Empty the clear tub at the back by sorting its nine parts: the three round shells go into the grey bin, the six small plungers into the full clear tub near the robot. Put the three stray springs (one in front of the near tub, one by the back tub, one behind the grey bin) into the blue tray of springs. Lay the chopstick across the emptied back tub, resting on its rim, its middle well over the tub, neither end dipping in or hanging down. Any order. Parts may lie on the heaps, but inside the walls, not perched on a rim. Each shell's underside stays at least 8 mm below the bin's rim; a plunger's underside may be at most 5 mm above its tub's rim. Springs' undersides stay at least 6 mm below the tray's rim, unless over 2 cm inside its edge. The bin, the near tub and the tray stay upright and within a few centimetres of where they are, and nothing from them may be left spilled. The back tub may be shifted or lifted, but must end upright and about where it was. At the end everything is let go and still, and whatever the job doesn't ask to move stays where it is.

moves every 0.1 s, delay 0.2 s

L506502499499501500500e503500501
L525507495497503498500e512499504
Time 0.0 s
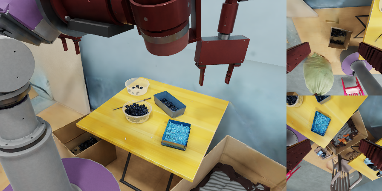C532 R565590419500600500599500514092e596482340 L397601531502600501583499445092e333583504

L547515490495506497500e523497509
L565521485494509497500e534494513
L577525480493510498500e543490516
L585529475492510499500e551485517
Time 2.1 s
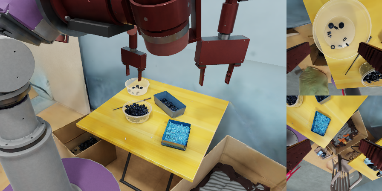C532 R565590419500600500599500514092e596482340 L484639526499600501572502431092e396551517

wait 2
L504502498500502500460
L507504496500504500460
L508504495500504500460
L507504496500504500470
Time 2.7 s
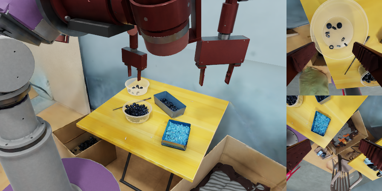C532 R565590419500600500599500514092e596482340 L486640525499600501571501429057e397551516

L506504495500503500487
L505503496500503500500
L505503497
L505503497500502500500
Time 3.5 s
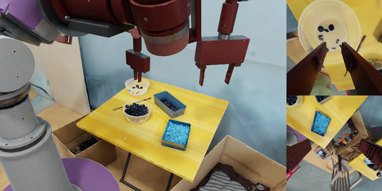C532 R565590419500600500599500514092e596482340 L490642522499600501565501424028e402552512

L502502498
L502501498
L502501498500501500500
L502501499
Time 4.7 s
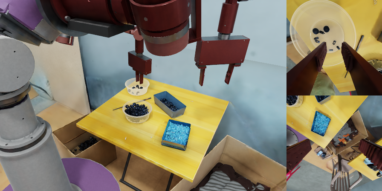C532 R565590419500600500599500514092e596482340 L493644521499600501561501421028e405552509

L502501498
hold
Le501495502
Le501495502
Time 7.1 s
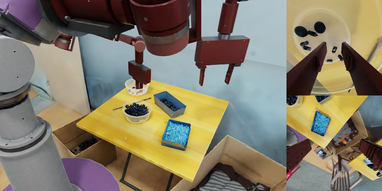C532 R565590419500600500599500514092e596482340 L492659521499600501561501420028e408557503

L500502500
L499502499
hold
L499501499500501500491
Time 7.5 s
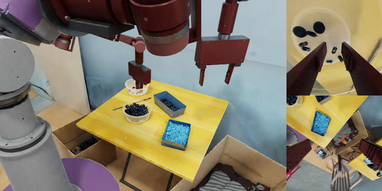C532 R565590419500600500599500514092e596482340 L492659520499600501560501420028e408557503

L499501499500501500491
L498501499e499496504
L498501499e499496505
L499501499
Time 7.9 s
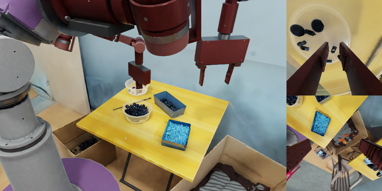C532 R565590419500600500599500514092e596482340 L492660519499600501560501420019e407557503

L500502500
L500502500
L500502499
L500502500
L500502500
L500502500
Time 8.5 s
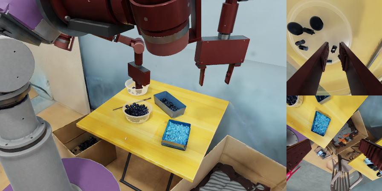C532 R565590419500600500599500514092e596482340 L491661520499600501560501420019e407557504

L500502500
L500502500
L500503499
L500502499
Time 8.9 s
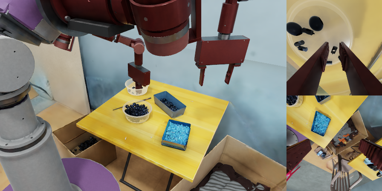C532 R565590419500600500599500514092e596482340 L492661520499600501560501420019e407557504

L500500500
hold
L500500499
L500499499
hold
L500499500
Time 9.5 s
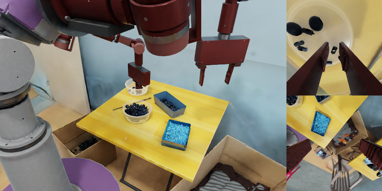C532 R565590419500600500599500514092e596482340 L492661520499600501560501420019e407557503

hold
L500499500500500500481
L500500500500500500481
L500501500500500500489
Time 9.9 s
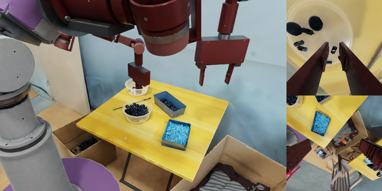C532 R565590419500600500599500514092e596482340 L492661520499600501559501420011e407557504

L500500500500500500489
L500500500500500500489
L499493500
L500485500
L502473502
L504463504
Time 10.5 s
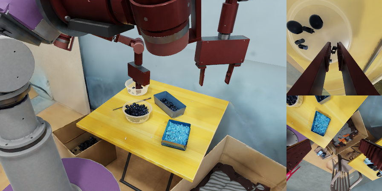C532 R565590419500600500599500514092e596482340 L491659519499600501559501420011e406555506

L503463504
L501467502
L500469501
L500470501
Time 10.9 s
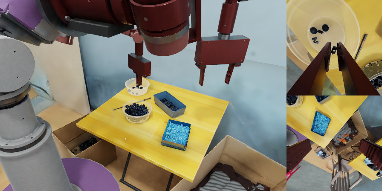C532 R565590419500600500599500514092e596482340 L492644520499600501559502420000e405550511

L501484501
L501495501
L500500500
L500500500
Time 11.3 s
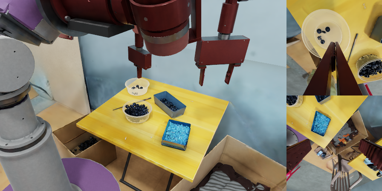C532 R565590419500600500599500514092e596482340 L493636520500600501559501420000e404546514

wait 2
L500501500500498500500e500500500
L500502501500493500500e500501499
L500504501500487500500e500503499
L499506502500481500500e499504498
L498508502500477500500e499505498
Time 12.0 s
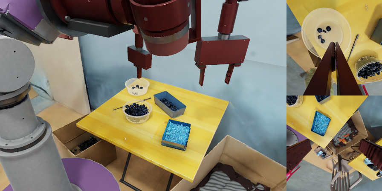C532 R565590419500600500599500514092e596482340 L492637521499600501568501426000e404547514

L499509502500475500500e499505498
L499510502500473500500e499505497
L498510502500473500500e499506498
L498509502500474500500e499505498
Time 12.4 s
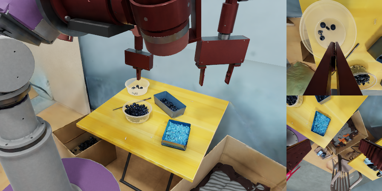C532 R565590419500600500599500514092e596482340 L492640521499600501590502457000e403549513

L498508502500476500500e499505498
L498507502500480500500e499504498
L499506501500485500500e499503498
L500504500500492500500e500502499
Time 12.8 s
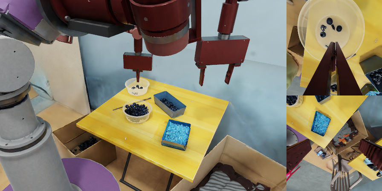C532 R565590419500600500599500514092e596482340 L491644522499600501600501492000e403550512

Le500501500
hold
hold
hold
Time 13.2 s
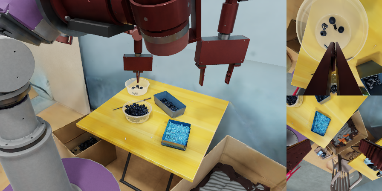C532 R565590419500600500599500514092e596482340 L491645522499600501600501499000e403551512

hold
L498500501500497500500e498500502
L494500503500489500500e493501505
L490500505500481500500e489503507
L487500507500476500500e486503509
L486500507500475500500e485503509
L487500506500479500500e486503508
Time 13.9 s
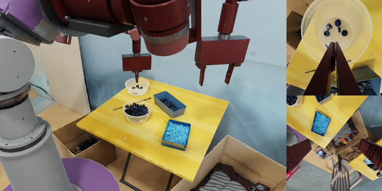C532 R565590419500600500599500514092e596482340 L487645524499600501597501526000e400552514

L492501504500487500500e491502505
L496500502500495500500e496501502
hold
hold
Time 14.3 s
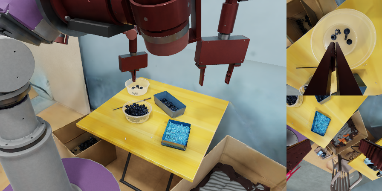C532 R565590419500600500599500514092e596482340 L484645525499600501589500545000e396553516

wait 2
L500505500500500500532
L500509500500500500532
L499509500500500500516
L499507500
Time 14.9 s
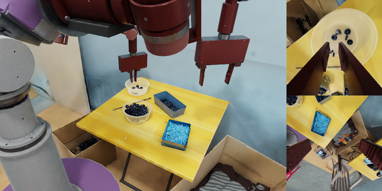C532 R565590419500600500599500514092e596482340 L484646525499600500589500546031e395553516

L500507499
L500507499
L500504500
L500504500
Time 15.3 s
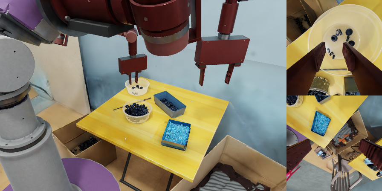C532 R565590419500600500599500514092e596482340 L484649525499600500589500546032e396555515

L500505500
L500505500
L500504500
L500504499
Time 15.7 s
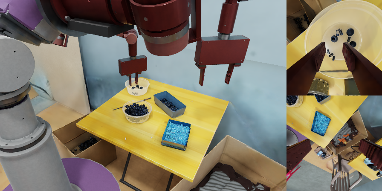C532 R565590419500600500599500514092e596482340 L483651525499600500589500546032e396555514

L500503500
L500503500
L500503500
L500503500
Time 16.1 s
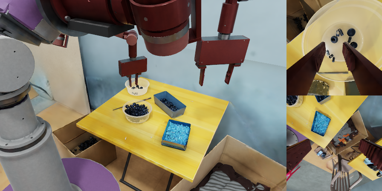C532 R565590419500600500599500514092e596482340 L483652525499600500589500546032e396556513

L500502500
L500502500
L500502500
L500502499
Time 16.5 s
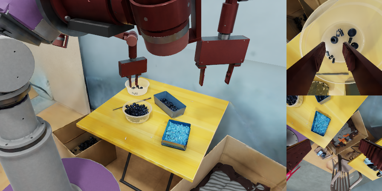C532 R565590419500600500599500514092e596482340 L483654525499600500589500546032e396556513

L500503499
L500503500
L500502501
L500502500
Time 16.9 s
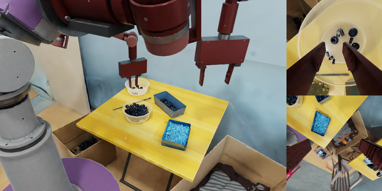C532 R565590419500600500599500514092e596482340 L483655525499600500589500546032e396557513

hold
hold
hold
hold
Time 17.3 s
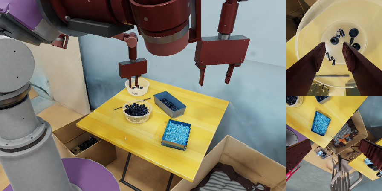C532 R565590419500600500599500514092e596482340 L483655525499600500589500546032e397557512

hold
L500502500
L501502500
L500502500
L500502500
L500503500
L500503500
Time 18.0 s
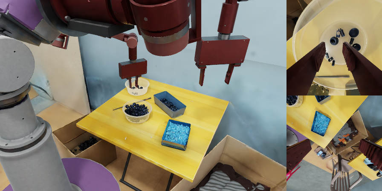C532 R565590419500600500599500514092e596482340 L483656525499600501589500546032e397557512

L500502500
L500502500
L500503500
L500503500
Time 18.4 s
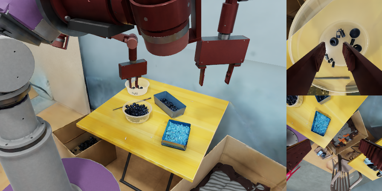C532 R565590419500600500599500514092e596482340 L483657526499600501589500546032e397558512

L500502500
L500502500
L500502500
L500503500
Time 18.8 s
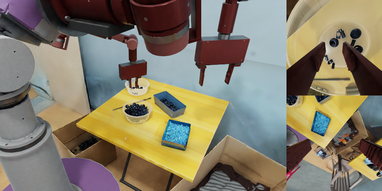C532 R565590419500600500599500514092e596482340 L483658526499600501589500546032e397558511

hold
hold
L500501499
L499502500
